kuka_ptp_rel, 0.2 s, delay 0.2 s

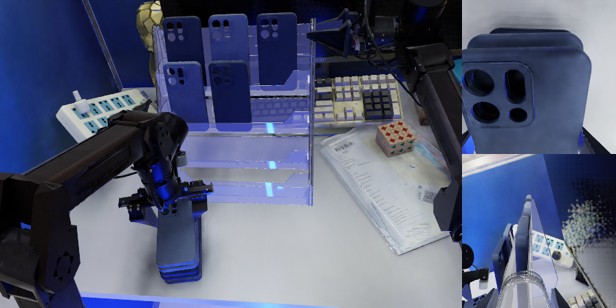R joints 10 167 179 3 -76 31, 578 -32 301, 6 100 5, 95 -5 -30, 41. L joints -12 103 77 -64 0 -21, 318 234 77, -1 0 -100, 17 -99 0, 71. Camera -121 2 766, 65 15 -74, 9 -99 -12

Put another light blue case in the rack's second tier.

R: GRIP(25.6)
L: PTP_REL {A1 -0.39, A2 -0.25, A3 2.89, A4 -2.81, A5 -0.14, A6 -0.44}
L: GRIP(58.4)
